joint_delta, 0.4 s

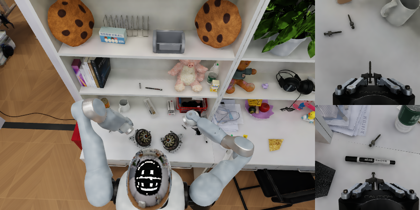R joints 5 44 -62 86 153 33 84, 510 -326 53, 8 -34 -94, -98 -21 -1, 10. L joints -55 -74 136 -106 147 -19 -11, 514 218 82, 39 7 -92, 70 -67 25, 14. Camera -143 -26 1368, 57 2 -82, 5 -100 1

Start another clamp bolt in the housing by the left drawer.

R476423531578545549489490 L406586477452422576448486
